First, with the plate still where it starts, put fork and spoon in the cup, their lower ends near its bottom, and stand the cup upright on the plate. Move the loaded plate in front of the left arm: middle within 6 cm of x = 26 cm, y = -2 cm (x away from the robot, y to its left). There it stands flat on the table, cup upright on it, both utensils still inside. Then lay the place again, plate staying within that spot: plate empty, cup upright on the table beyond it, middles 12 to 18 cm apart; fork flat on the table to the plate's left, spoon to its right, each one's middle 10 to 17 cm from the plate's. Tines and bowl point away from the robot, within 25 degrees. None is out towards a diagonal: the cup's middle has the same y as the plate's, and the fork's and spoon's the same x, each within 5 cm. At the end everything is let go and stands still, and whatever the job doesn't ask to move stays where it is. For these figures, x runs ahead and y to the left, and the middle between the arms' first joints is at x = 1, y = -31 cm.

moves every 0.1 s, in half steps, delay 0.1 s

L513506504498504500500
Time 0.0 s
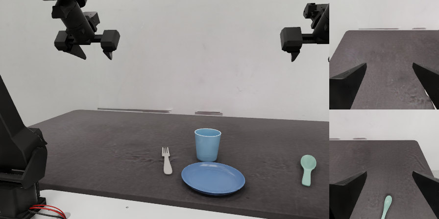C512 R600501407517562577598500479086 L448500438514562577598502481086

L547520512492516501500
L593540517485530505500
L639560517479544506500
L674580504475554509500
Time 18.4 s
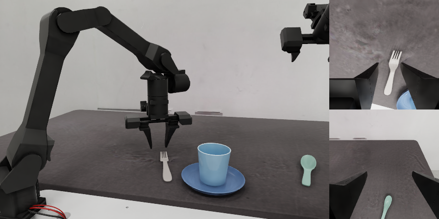C512 R600501407517562577598499479086 L497564407500600500598500519040

L523520504500526502500
L514512501500516502500
L504516501
L500522502
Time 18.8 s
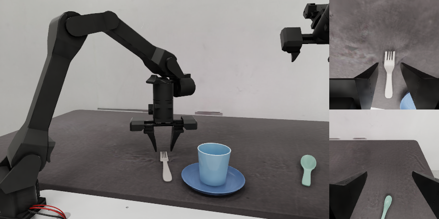C512 R600501407517562577598499479086 L500566407500600500600500506040

L500528500
L500524500
L498522500
L498512500
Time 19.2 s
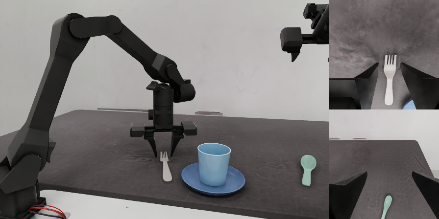C512 R600501407517562577598499479086 L500571407500600500600500506040

L500506498500500500469
L502500500500500500469
L500500500500500500482
L500500502500500500491
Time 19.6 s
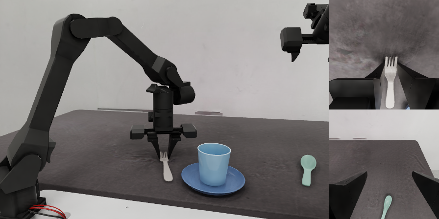C512 R600501407517562577598499479086 L500572407500600500600500506019

L498502500500500500491
L500500500500500500491
L500488500
L500474500
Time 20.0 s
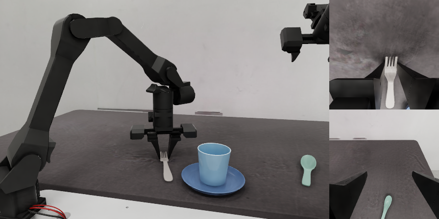C512 R600501407517562577598499479086 L500572407500600500600500506019

L500470500
L500470500
L500470500
L500474500
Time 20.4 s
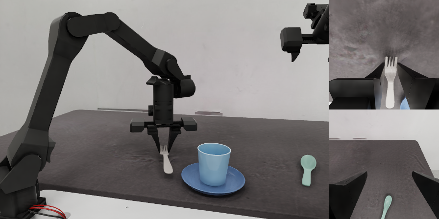C512 R600501407517562577598499479086 L500566407499600500600501506019

L500486500
L500496500
hold
hold
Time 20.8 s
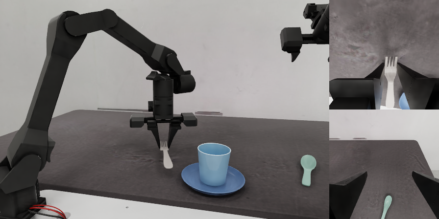C512 R600501407517562577598499479086 L500564407499600500600501506019

L508494499504506497490
L530480496511520492490
L558460493522540486490
L583436487531558480490
L601416475538570475490
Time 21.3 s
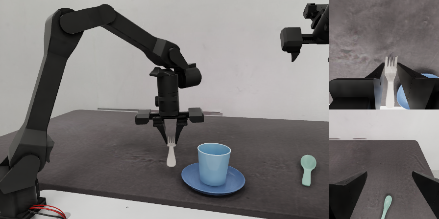C512 R600501407517562577598499479086 L508559406507599509599494487018

L609400462544576474490
L607386450550576472490
L598378437550572472490
L583382432548564475490
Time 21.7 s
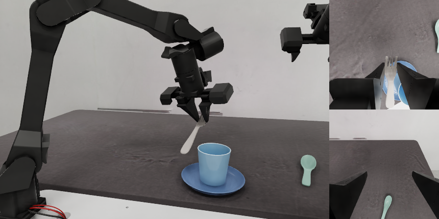C512 R600501407517562577598499479086 L529538398535590527577489437018

L565394435541554478490
L547414447533540482490
L526446467521524490490
L510478486508510497490
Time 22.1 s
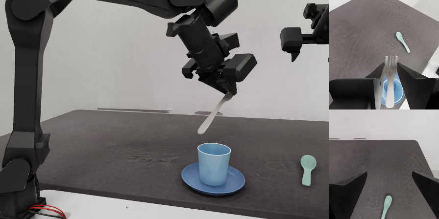C512 R600501407517562577598499479086 L542519386558575533549500413018

L500496498
hold
hold
hold
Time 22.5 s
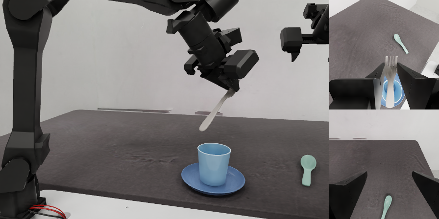C512 R600501407517562577598499479086 L542518385559574533547501412018

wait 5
L506512501502500498490
L510522500503500495490
L513528502505500493490
L513526502505500493490
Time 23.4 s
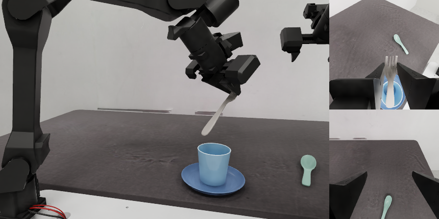C512 R600501407517562577598499479086 L543521385561572533547501412018

L513526502503500493490
L511520502503498495490
L500522500503498495490
L493526497505500493490
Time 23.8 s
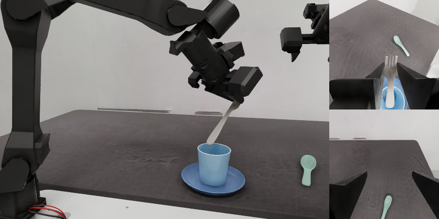C512 R600501407517562577598499479086 L545526386564569535547501412018

L491528496504500491490
L493528495504500491490
L491528496505500493490
L493522497505500493490
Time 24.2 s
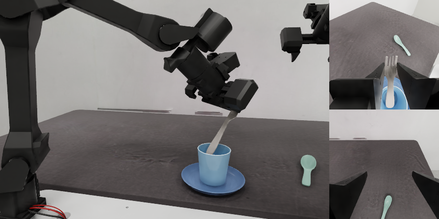C512 R600501407517562577598499479086 L544531385567564537548501412018

L493522497505500493490
L493524497504500491490
L491528496505500493490
L491528496505500493490
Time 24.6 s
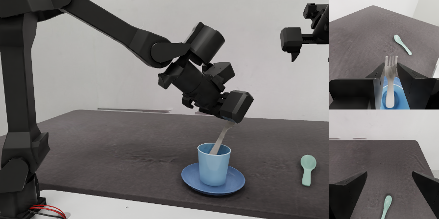C512 R600501407517562577598499479086 L542536384571559539547501412018

L491526496505498493490
L491526496503500493490
L493518497503500493490
L498508500502500498517
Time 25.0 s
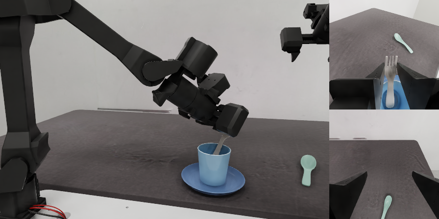C512 R600501407517562577598499479086 L541541383573555541548502412018

L500502500500500500517
L500500502500500500513
hold
hold
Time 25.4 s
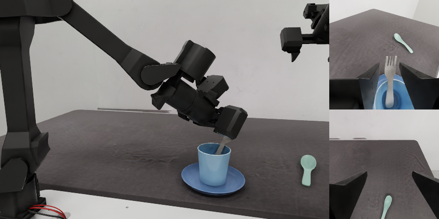C512 R600501407517562577598499479086 L541542383574554541548502412036

hold
hold
L491492496
L484484491
L480480490
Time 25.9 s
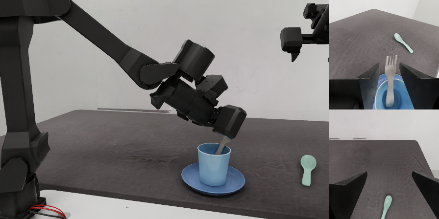C512 R600501407517562577598499479086 L540541382574554541547502412036

L480478490
L480480490
L486486492
L491484494500500500508
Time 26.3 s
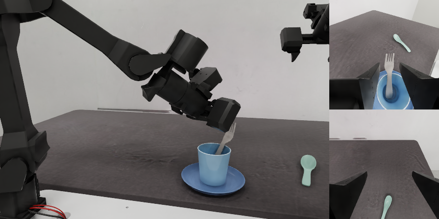C512 R600501407517562577598499479086 L536537380574554541547502412036

L491478496500498500508
L495480497500498500505
L498492500
hold
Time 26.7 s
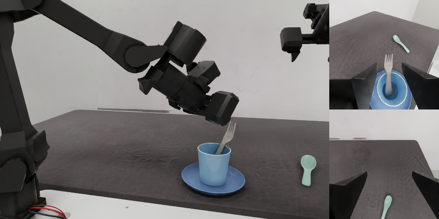C512 R600501407517562577598499479086 L535534379573554541548502412044

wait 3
L499498504
L491498520500496500500
L481498542500490502500
L471500562499486504500
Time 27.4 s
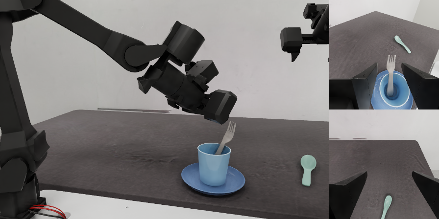C512 R600501407517562577598499479086 L533533382572554543550502413044

L460500581499482506500
L446498595499476506500
L432498604497472507500
L417498611495470507500
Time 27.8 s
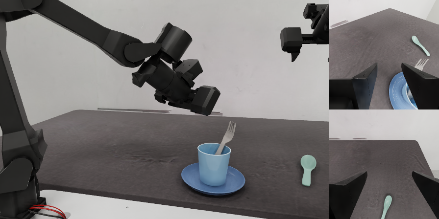C512 R600501407517562577598499479086 L524533399563557552562503422044

L401498614495468507500
L387496613495464507500
L373496607495462507500
L359498595493462507500
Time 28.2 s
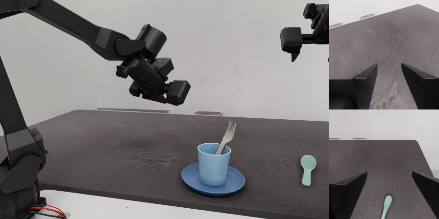C512 R600501407517562577598499479086 L503533422546562564579504439044

L349496585493460505500
L340496570491460506500
L337496555491460504500
L336494538490460502500
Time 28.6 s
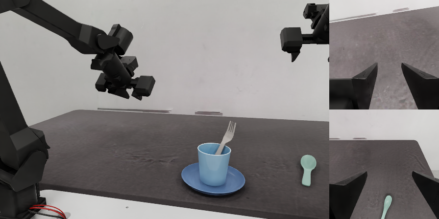C512 R600501407517562577598499479086 L472532438525567570593504463044

L340496524492460501500
L345496508492462501500
L355494494492464499500
L367494484491466498500
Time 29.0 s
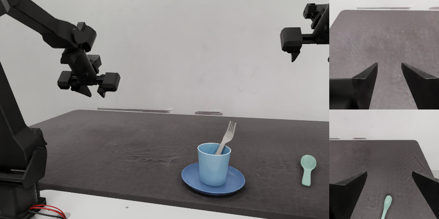C512 R600501407517562577598499479086 L440531442505571570599504490044

L380496476493468497500
L395496471494470499500
L409496470496474499500
L425496471495478497500
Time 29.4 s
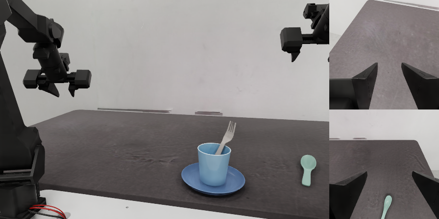C512 R600501407517562577598499479086 L417530437491574566599502512044

L440498474497484496500
L459498479498488498500
L477500488498492500500
L493500495
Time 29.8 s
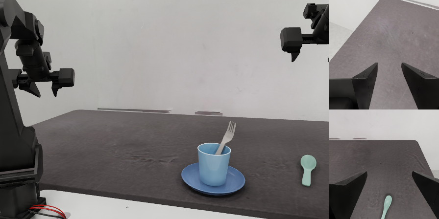C512 R600501407517562577598499479086 L406529432485576563597501522044

hold
hold
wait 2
R501520504492502503500
R506572509476508513500
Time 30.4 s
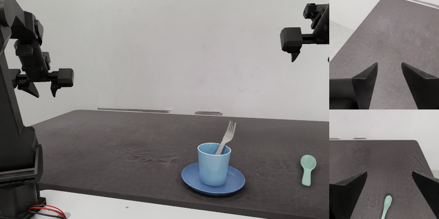C512 R600501408517563576598499479086 L406529432484576563597501523044

R508638511454516525500
R508688499437522532500
R504710477425528534500
R497702452422532531500
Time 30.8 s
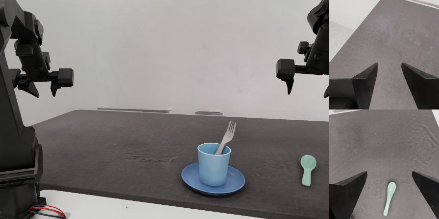C512 R601530408512587549594506466086 L406529432484576563597501523044

R492676436427532526500
R490632437442524517500
R492578455463516511500
R496528480485506505500
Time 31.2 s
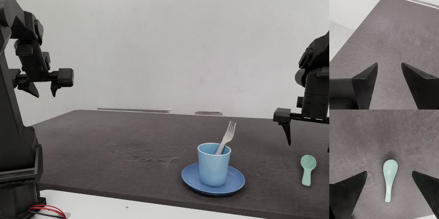C512 R600561396502600504585500447086 L406529432484576563597501523044

R499504496
hold
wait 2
R503512504502502500470
R501522504502502500470
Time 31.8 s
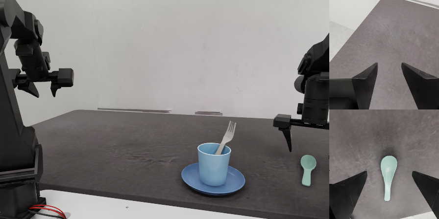C512 R600564394501600500584499446073 L406529432484576563597501523044

R501530504500502500483
R500530502
R499530504
R498526502
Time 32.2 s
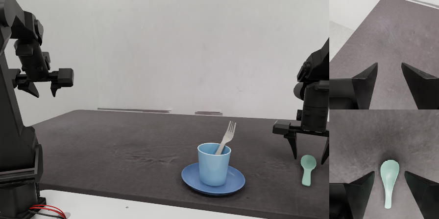C512 R600569395502600500584499445056 L406529432484576563597501523044

R500514502500500500468
R500504500500500500468
R500500500500500500482
R498502500500500500493
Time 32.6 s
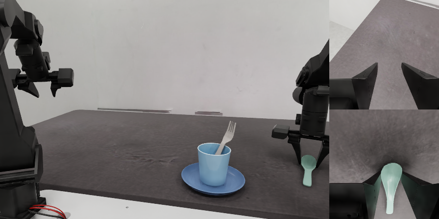C512 R600572395501600500584499445032 L406529432484576563597501523044

R500500500500500500493
R500500500500500500493
R500488500
R500478498
R500468500
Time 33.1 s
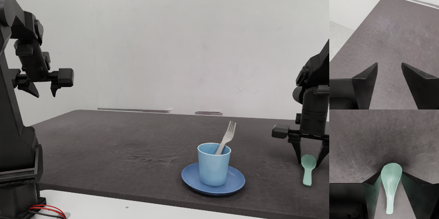C512 R600571395502600500584499445032 L406529432484576563597501523044

R500468500
R500468502
R500470502
R500480500
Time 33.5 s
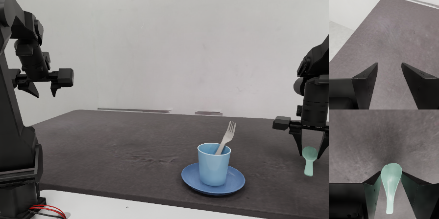C512 R600565395501600500584499445032 L406529432484576563597501523044

R500478500
R500474500
R500468500
R500468500
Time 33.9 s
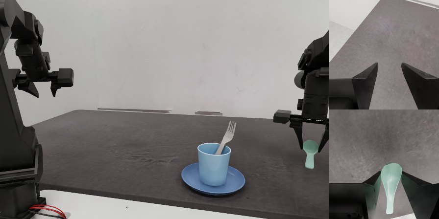C512 R600560395501600500584499445032 L406529432484576563597501523044

R500468502
R500470500
R500478500
R500490500
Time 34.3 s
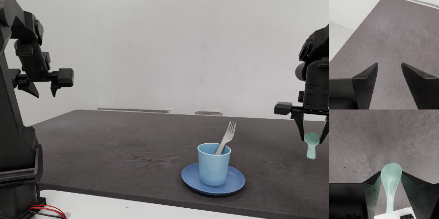C512 R600554395501600500584499445032 L406529432484576563597501523044

hold
hold
hold
R493496505502498500490
R476490513506490497490
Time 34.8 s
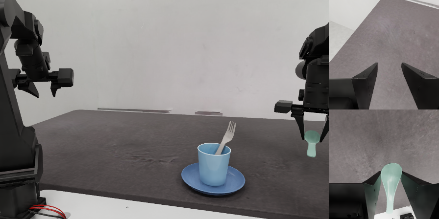C512 R600553395502600500584499445032 L406529432484576563597501523044

R449480520511476494490
R421470525517466491490
R399460525521458490490
R378454521525450491490
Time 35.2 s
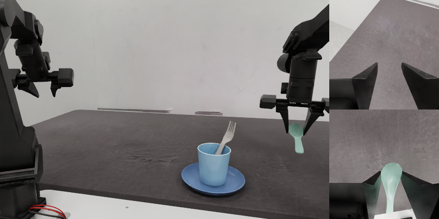C512 R588549399505599509592499461031 L406529432484576563597501523044

R364446511529446493490
R353442497531442494490
R348438479532442498490
R351436465533444500490
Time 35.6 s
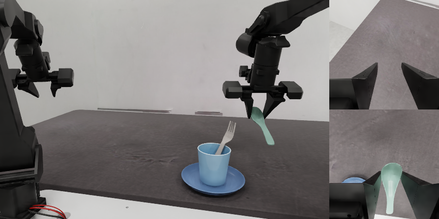C512 R560538401501595531600499498031 L406529432484576563597501523044

R361438451531446504490
R375442442527450505490
R395446438523456506490
R418454442520464507490
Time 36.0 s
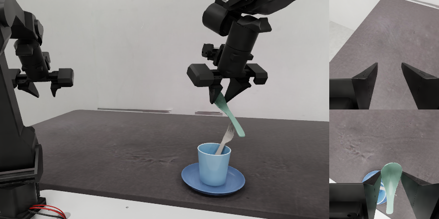C512 R530524390482586548593499538031 L406529432484576563597501523044

R441466454516474507490
R466480472509484504490
R488494488504494501490
hold
